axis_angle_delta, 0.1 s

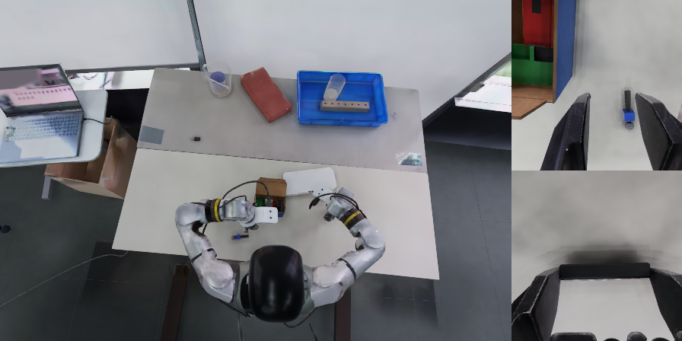R 249 -243 20, -11 -6 -99, 80 -60 -5, 63. L 189 42 114, -2 -25 -97, -100 -5 4, 31. Camera 43 50 1084, 32 0 -95, 3 -100 1

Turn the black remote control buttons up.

right position: 0.3 -0.4 -0.3; rotation: -0.84 0.42 -0.34 11.2; gripper: 2.2
left position: -2.3 2.3 -1.9; rotation: -0.59 0.03 0.81 1.9; gripper: 3.0
